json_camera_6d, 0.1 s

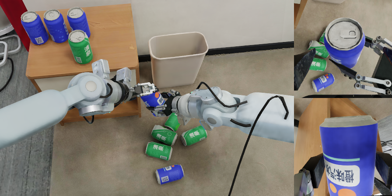R 24 14 963, -61 -5 79, -60 68 -41, 65. L -1 -13 909, 51 2 86, 83 -27 -49, 95. Camera 1193, 0 -51 -86
{"right": {"position": [0.024, 0.014, 0.963], "rotation": [0.520, 0.727, 0.448, -0.601, 0.684, -0.414], "gripper": 0.065}, "left": {"position": [-0.001, -0.013, 0.909], "rotation": [-0.227, -0.962, 0.151, 0.831, -0.272, -0.486], "gripper": 0.095}}

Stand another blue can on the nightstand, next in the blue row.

{"right": {"position": [0.024, 0.014, 0.963], "rotation": [0.520, 0.727, 0.448, -0.600, 0.684, -0.414], "gripper": 0.023}, "left": {"position": [0.008, -0.012, 0.932], "rotation": [-0.233, -0.961, 0.151, 0.834, -0.277, -0.477], "gripper": 0.084}}
